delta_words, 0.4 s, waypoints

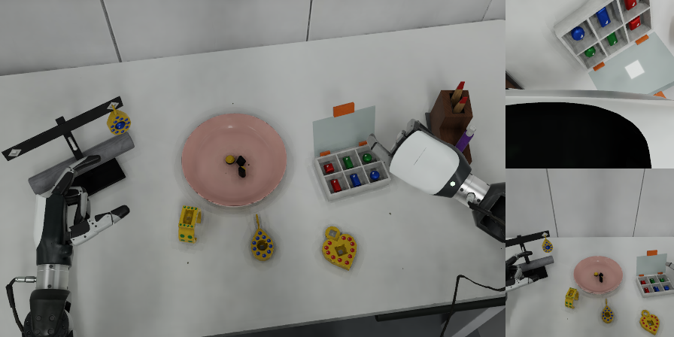R 255 984 548, -21 81 54, -93 -34 15, 78, tips -64 103 176, -56 203 165, -41 122 106, -58 127 97, -85 124 93. L -234 916 437, 87 -11 48, -50 -21 84, 84, tips -4 99 189, -5 205 180, 5 124 115, 23 129 113, 45 130 116. Camera 1093, 0 89 46, 100 0 0

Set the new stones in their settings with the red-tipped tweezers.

R right 109 down 48 near 29 tipaway 3 ccw 7 tipright 18 close 3t500500500i500501500l500500500 L right 0 tipaway 0 open 5t500501500i500500500
